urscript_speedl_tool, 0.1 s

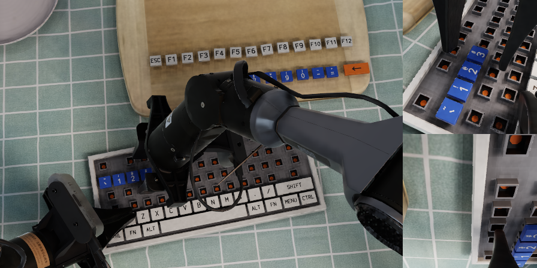R -96 839 238, -47 87 -11, 20 -2 -98, 43. L -123 841 176, 68 57 46, 56 1 -83, 0. Camera 872, -2 94 33, 100 3 0

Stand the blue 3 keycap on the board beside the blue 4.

speedl(in_tool([0.000, 0.000, 0.000, 0.00, 0.00, 0.00]), a=5) # right
rq_move(255) # right
speedl(in_tool([0.000, 0.000, 0.000, 0.00, 0.03, -0.02]), a=5) # left
rq_move(255) # left
